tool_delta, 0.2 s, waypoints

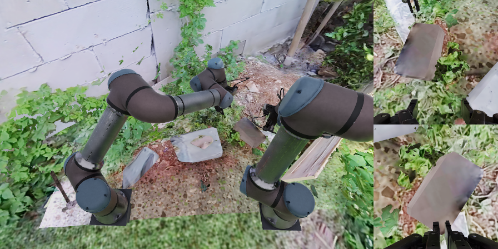R 432 1014 626, -16 99 4, 36 3 93, 11. L 209 977 732, 27 94 -22, -65 1 -76, 65. Camera 1123, -2 84 54, 100 2 0

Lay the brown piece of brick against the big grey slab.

R490461494489495548489 L514437568494500515499
